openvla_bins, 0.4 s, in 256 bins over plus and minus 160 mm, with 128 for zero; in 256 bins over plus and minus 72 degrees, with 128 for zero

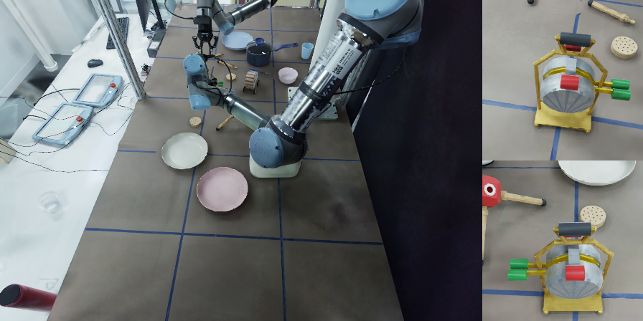R -191 -578 1374, 0 95 32, -100 0 2, 41. L -178 -351 1222, -2 -1 100, 99 -11 2, 42. Camera 1008, 1 -57 -82

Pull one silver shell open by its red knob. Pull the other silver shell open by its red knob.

128 128 128 128 128 128 120 127 123 132 129 128 130 120
